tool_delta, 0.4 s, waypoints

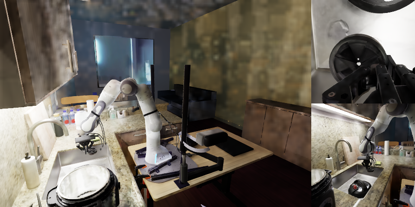R -559 681 1120, 3 100 2, -88 3 -47, 9. Camera 834, 0 24 97, 100 0 0

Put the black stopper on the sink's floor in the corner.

R486448577497501508491
